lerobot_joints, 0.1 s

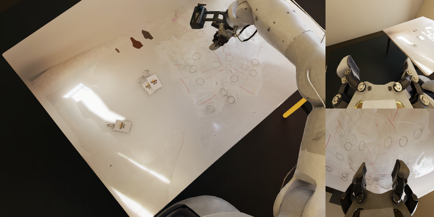R joints -153 46 115 -52 23 -44 47, 544 -466 61, 24 18 -95, 60 -80 0, 74. L joints 100 -56 -152 -121 1 -30 -80, 357 446 318, 89 -37 -26, -39 -92 0, 126. Camera 191 10 1061, 24 -18 -95, -59 -81 0
{"right_j1.pos": -152.8, "right_j2.pos": 45.5, "right_j3.pos": 114.7, "right_j4.pos": -51.7, "right_j5.pos": 22.9, "right_j6.pos": -43.9, "right_j7.pos": 47.2, "right_grip.pos": 59, "left_j1.pos": 99.8, "left_j2.pos": -55.6, "left_j3.pos": -151.8, "left_j4.pos": -121.1, "left_j5.pos": 1.0, "left_j6.pos": -30.1, "left_j7.pos": -80.0, "left_grip.pos": 100}

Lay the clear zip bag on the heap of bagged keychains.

{"right_j1.pos": -148.5, "right_j2.pos": 44.9, "right_j3.pos": 114.6, "right_j4.pos": -53.6, "right_j5.pos": 24.5, "right_j6.pos": -43.8, "right_j7.pos": 50.9, "right_grip.pos": 59, "left_j1.pos": 99.8, "left_j2.pos": -55.6, "left_j3.pos": -151.8, "left_j4.pos": -121.1, "left_j5.pos": 1.0, "left_j6.pos": -30.1, "left_j7.pos": -80.0, "left_grip.pos": 100}
